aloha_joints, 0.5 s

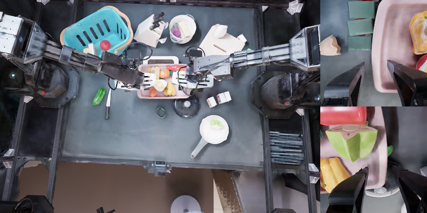R joints -1 10 22 0 56 92, -2 -98 47, 0 1 -100, -4 -100 -1, 36. L joints -5 11 23 12 58 -110, 1 109 48, 19 2 -98, 12 -99 0, 36. Camera -243 5 866, 19 1 -98, 5 -100 0
[-0.091, 0.192, 0.399, 0.217, 1.021, -1.915, 0.58, -0.021, 0.177, 0.385, 0.000, 0.985, 1.600, 0.58]

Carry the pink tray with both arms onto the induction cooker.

[-0.082, 0.163, 0.374, 0.217, 1.081, -1.903, 0.63, -0.028, 0.149, 0.358, -0.001, 1.050, 1.595, 0.63]
